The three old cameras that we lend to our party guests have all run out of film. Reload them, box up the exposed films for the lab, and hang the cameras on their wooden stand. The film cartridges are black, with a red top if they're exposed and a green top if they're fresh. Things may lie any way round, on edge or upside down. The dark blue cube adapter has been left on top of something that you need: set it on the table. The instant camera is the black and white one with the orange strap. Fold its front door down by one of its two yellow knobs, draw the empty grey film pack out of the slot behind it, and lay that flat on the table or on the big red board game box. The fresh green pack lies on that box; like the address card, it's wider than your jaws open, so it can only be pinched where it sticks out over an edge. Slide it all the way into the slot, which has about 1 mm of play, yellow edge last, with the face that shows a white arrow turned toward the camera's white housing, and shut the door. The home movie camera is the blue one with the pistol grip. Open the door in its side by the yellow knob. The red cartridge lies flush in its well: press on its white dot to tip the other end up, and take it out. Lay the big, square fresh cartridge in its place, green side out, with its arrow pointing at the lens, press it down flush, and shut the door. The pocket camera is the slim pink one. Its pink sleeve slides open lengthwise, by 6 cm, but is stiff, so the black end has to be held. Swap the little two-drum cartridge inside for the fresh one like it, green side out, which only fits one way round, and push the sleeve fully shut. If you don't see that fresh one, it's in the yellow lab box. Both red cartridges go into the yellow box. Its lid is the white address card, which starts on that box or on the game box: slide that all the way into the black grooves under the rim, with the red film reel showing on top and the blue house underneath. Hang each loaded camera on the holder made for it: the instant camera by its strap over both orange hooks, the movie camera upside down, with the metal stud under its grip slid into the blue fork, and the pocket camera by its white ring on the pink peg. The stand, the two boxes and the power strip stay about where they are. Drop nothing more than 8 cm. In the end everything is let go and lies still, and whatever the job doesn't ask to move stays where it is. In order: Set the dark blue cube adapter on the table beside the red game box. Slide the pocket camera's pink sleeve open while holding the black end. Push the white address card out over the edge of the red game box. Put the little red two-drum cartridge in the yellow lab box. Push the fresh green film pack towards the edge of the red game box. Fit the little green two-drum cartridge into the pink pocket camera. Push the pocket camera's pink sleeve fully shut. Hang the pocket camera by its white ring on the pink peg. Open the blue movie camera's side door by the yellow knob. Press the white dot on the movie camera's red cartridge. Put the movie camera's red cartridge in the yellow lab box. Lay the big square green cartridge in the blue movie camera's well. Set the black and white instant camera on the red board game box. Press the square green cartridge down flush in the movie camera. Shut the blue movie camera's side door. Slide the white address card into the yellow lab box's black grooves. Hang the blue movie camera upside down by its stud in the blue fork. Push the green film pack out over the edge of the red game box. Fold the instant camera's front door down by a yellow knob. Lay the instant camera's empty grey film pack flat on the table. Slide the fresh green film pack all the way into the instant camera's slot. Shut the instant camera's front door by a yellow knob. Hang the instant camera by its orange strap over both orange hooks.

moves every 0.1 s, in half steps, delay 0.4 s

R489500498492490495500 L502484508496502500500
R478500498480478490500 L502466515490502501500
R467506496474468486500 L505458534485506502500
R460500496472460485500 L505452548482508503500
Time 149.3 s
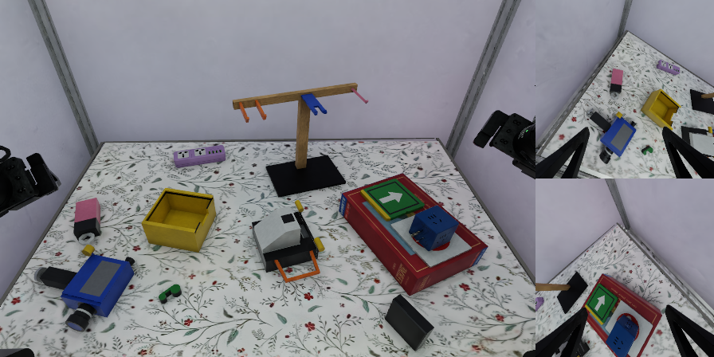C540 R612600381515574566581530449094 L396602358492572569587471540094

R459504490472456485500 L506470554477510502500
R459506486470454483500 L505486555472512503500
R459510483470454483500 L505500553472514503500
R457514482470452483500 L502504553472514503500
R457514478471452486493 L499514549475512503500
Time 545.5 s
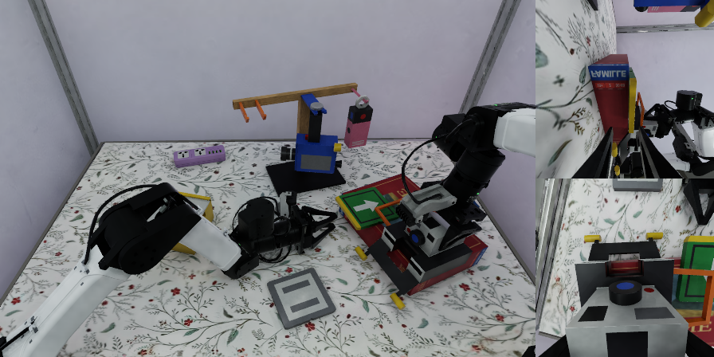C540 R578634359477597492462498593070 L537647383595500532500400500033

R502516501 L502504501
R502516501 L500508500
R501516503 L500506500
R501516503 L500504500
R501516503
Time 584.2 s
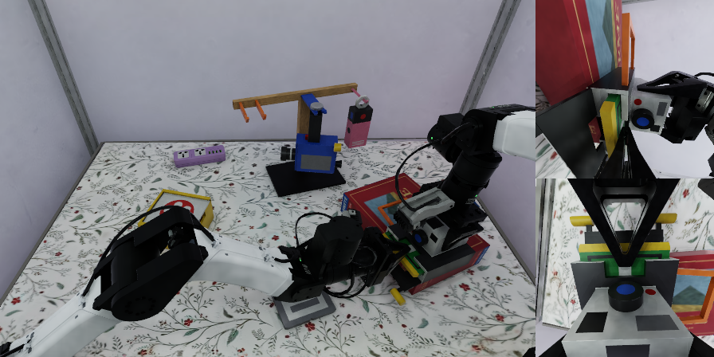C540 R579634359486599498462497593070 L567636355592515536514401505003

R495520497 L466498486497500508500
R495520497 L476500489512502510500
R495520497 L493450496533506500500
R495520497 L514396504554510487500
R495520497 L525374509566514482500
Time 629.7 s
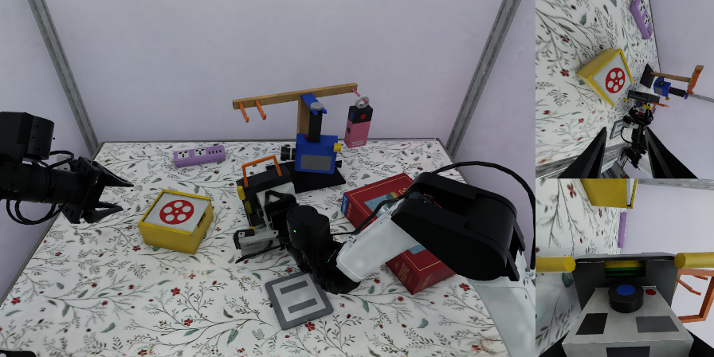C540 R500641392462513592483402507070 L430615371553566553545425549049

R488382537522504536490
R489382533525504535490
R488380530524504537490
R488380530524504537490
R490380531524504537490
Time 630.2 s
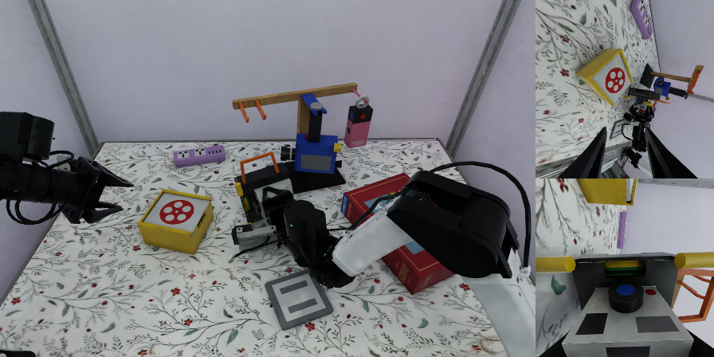C540 R499642394462514591482402508070 L430615370553566553545425549049

R492386528524502534490
R494402520521502530490
R498422511517500525490
R496440502513500520490
R495452497510498514490
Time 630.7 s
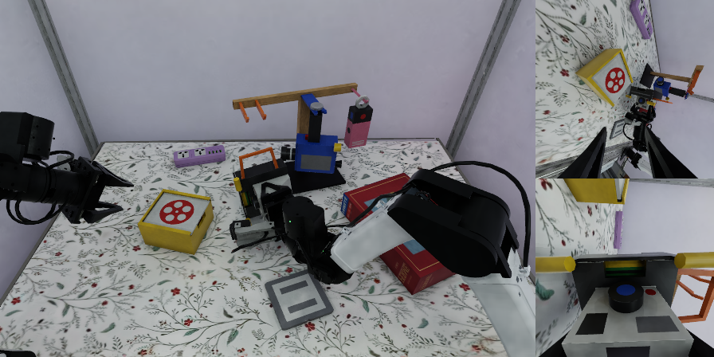C540 R498638396462511592486401506070 L430615370553566553545425548049

R498464496508500510490
R498472496506500506490
R498480496
R498484496
R498488496
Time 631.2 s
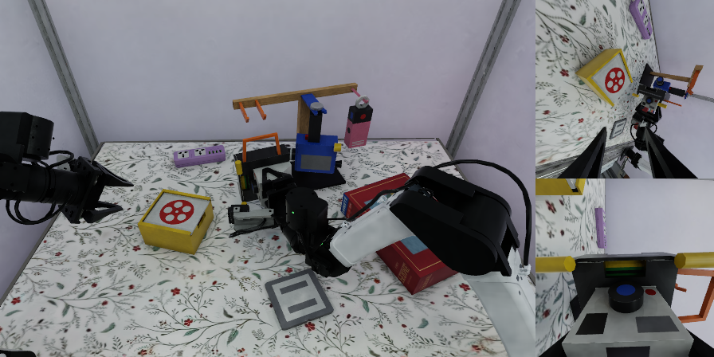C540 R498630399463501593496400499070 L430614370553566553545425548049

R498494496
hold
R498506499
R500508500
R502508501
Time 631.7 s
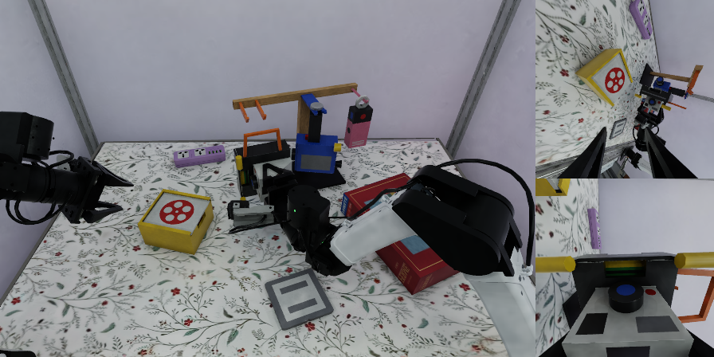C540 R498627399463498593499400497070 L430614370553566553545425548049

R500508500
R500508500
R500508500
R502506501
R502508501
R500506507
R497504512
R495502516
R492504516
R495514518495500497490
R496522521493500496490
R499526523494500494490
R500530526493500496490
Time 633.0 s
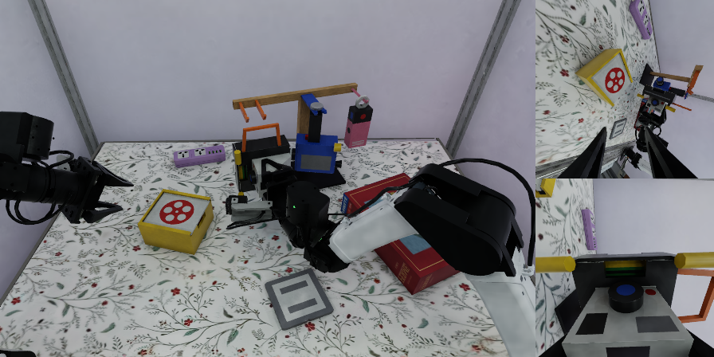C540 R496623400463495593501400495070 L430614370553566553545425548049

R502534527492500495490
R499540528492500495490
R497546527491500492490
R496548526491498492490
R496554526489498491490
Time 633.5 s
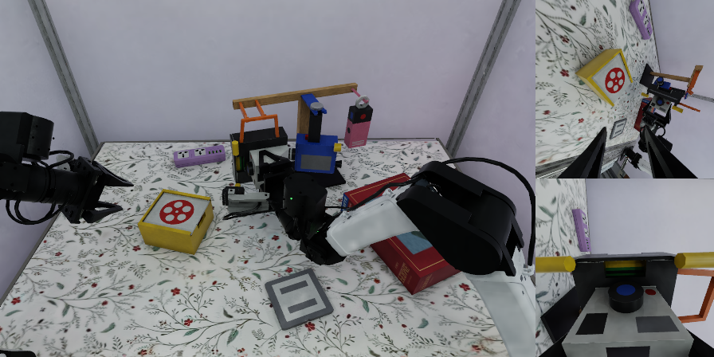C540 R495620402464494593503400494070 L430614370553566553545425548049

R496556526489498491490
R496554526489498491490
R494554525489496491490
R494552525491496492490
R494550525491496492490
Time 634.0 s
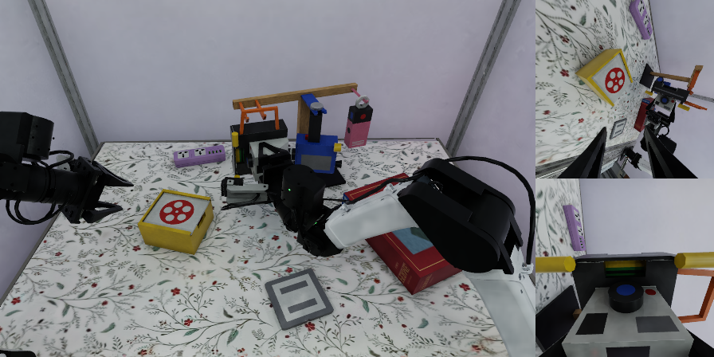C540 R495617405465493593503400493070 L430614370553566553545425548049

R495548523490496494490
R499546521492496495490
R502544520492496495490
R503544518492498495490
R503544518492498495490
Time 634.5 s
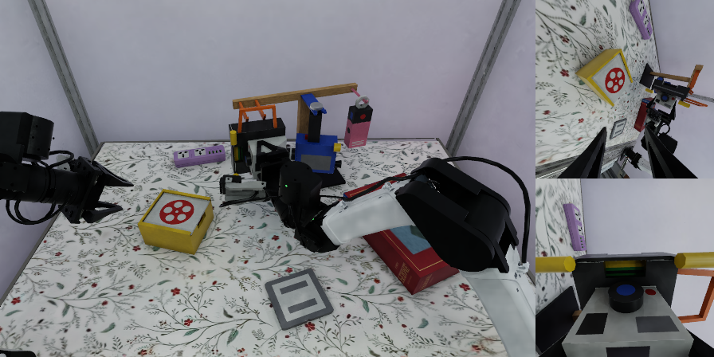C540 R494617407465494593502400494070 L430614370553566553545425548049

R504544517493498496490
R503542514493498496490
R500538504493498496490
R493522496
R491506492
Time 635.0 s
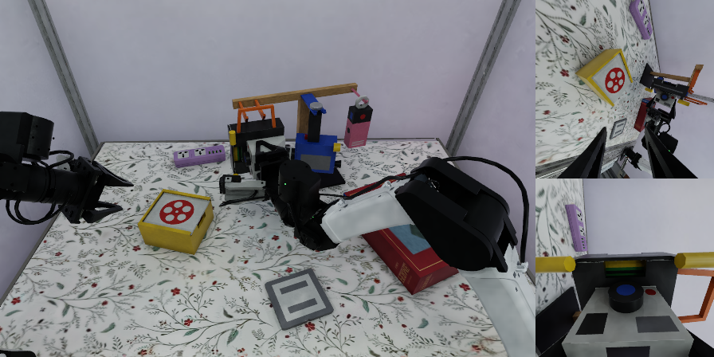C540 R494618408464495593502400495070 L430614370553566553545425548049

R494496491
R495494492
R497494493
R499494497
R499494497
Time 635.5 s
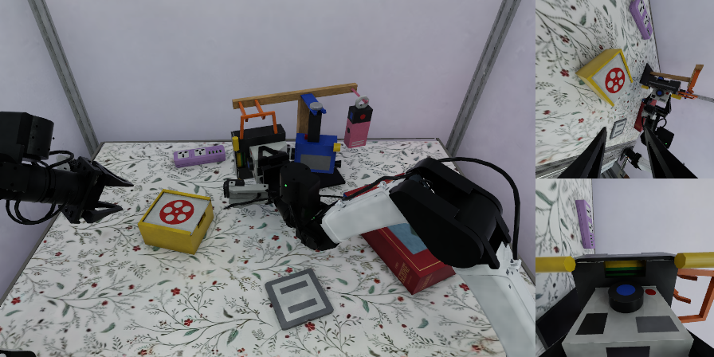C540 R495624411464499593499400499070 L430614370553566553545425548049

R499494497
R499494497
R499494497
R499494497
R499494497
R501494498
R501494498
R503494499
R503494499
R501496506
R498494511
R496496517
R493494522
R493494526
R492504528
R492520528498502496490
R492534531495502492490
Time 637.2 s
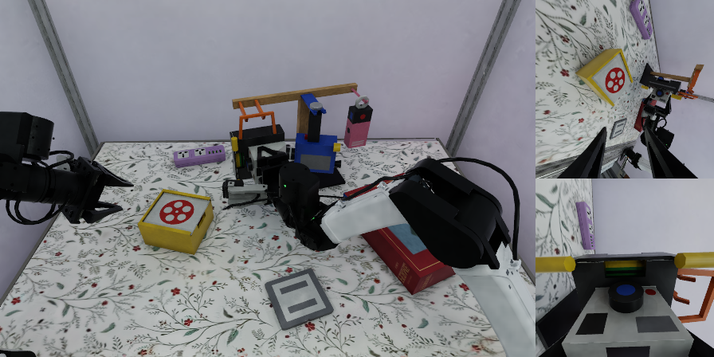C540 R494623410464499593500400498070 L430615370553566553545425548049

R493540533494502491490
R496538536494502491490
R500532531494502491490
R504530527495502492490
R508530521495502492490
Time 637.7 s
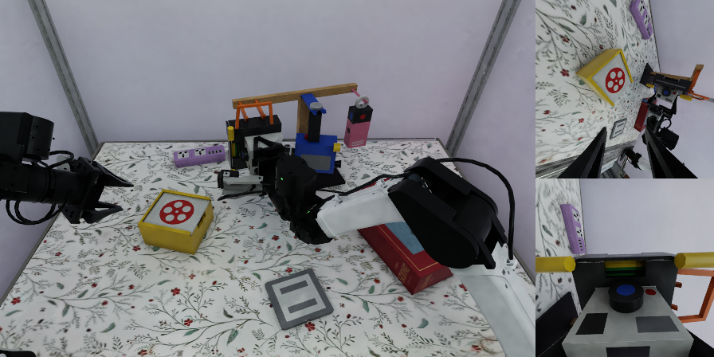C540 R492619413464494593503400495070 L430615370553566553545425548049

R506530520495502492490
R506530520495502492490
R506530520495502492490
R507528519495502492490
R506522513495500492490
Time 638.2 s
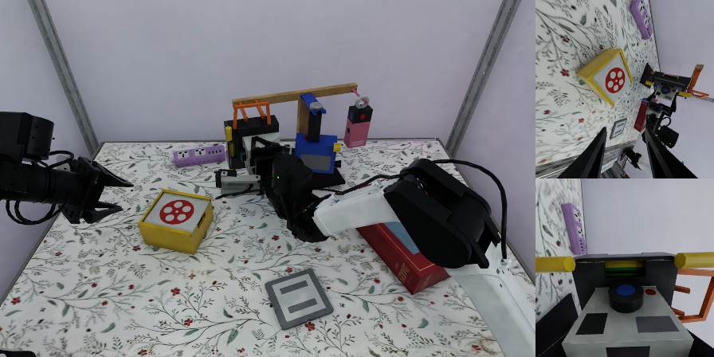C540 R491619414464495593503400496070 L430615370553566553545425548049

R501510506
R497496498
R493488496
R493488496
R496488495
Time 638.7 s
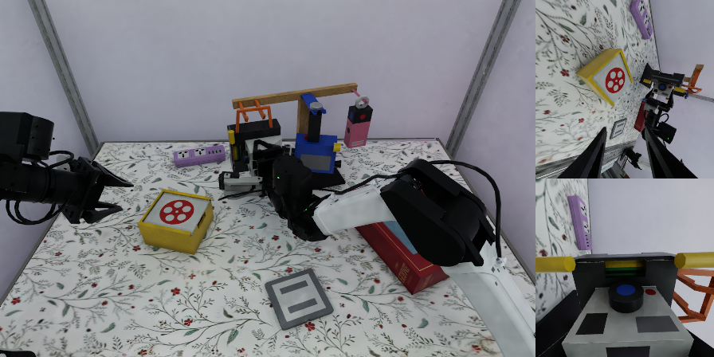C540 R493625417465499594499400499070 L430615370553566553545425548049

R496490495
R498494496
R498494496
R499494497
R499494497
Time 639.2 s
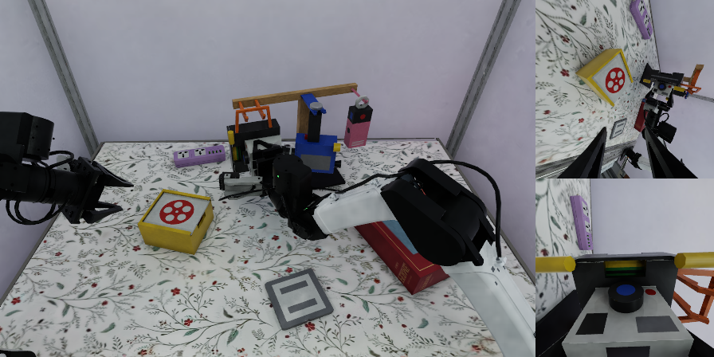C540 R492624417464499593499400499070 L430615370553566553545425548049

R501494498
R503500499
R506506499
R506512499
R507518497
R507524497
R507532497
R505536496
R505540496
R505542496
R505544496
R505542496
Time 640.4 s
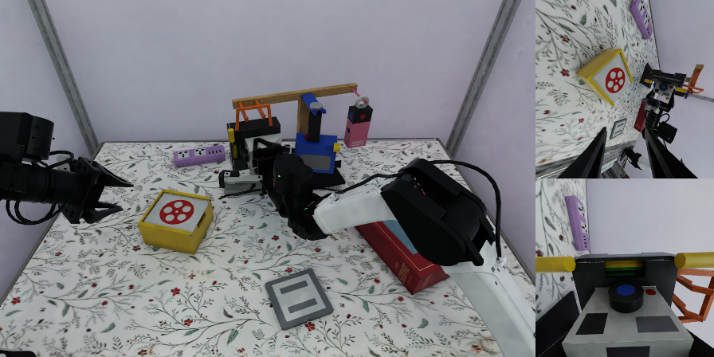C540 R492622417464497593501400497070 L430615370553566553545425548049

R503544495
R505542496495500497490
R503534495
R504518498
hold
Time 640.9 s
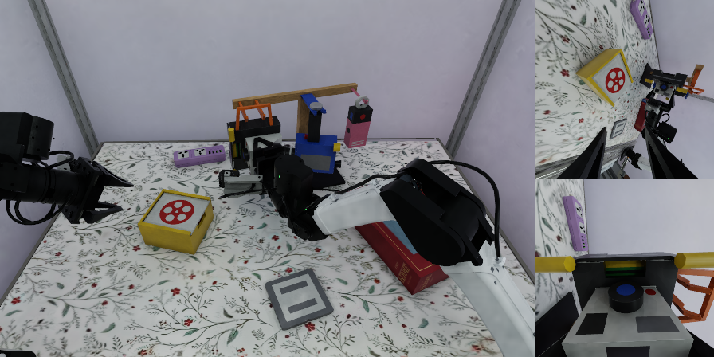C540 R492623417464496593501400496070 L430615370553566553545425548049

hold
hold
R501504498
R500510500
R500508500498500499524
R500508500498500499524
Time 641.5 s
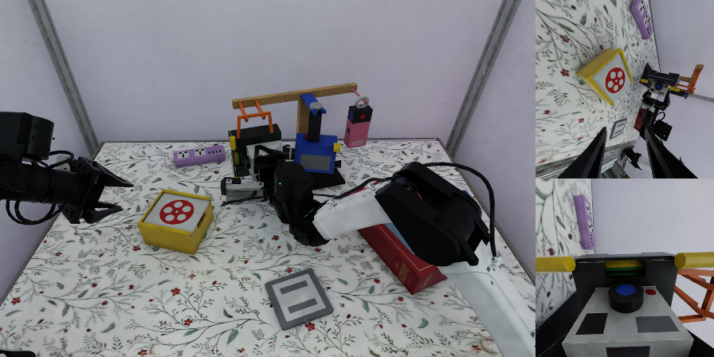C540 R493627417464498593500400498070 L430615370553566553545425548049

R500508500498500499520
R499520502493500496500
R499524502494500494500
R499524502494500494500
R499522502494500494500
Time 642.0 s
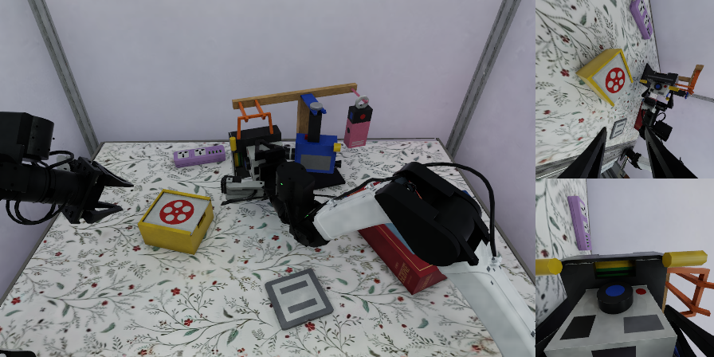C540 R493626416464495593502400495092 L430615370553566553545425548049

R504524490494500494500
R508524479494500494500
R512524470494500494500
R515512465495502497500
R510486461
R510484459
R516482449
R525480442
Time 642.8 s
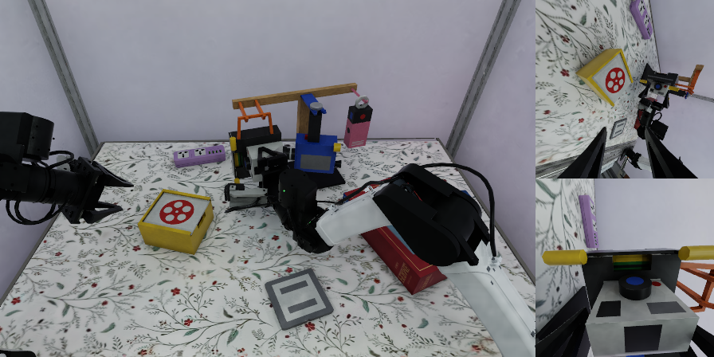C540 R495631414464497593500400497093 L430615370553566553545425548049

R529478436
R527472439
R523468448
R519468467503504502500
R519470474503506502500
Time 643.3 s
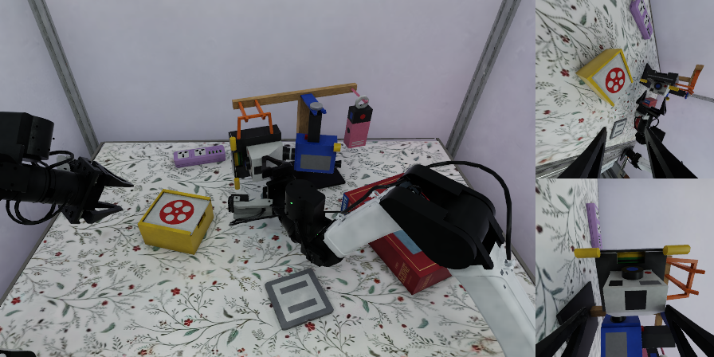C540 R497631405463499593499400498093 L430615370553566553545425548049

R517476477502506501500
R516480475
R513478475
R512478477
R514478478
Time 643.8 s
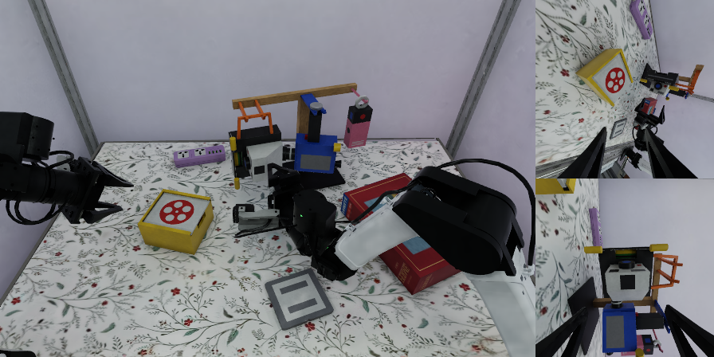C540 R500629397462498593500400498093 L430615370553566553545425548049

R514482478
R513482480
R510482488
R509484494
R508484495
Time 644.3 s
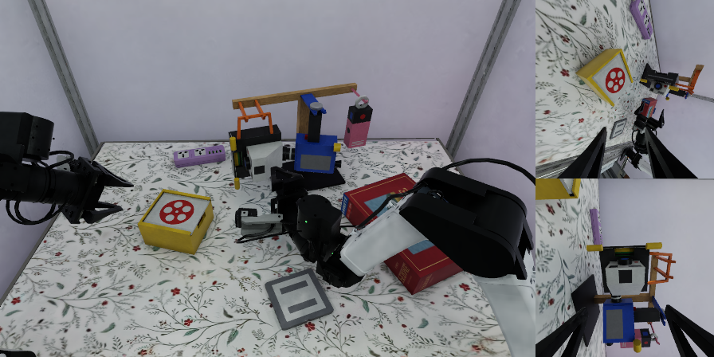C540 R502628393463498593500400498093 L430615370553566553545425548049

R508486495
R508488495
R505488496
R502496497
R501506498
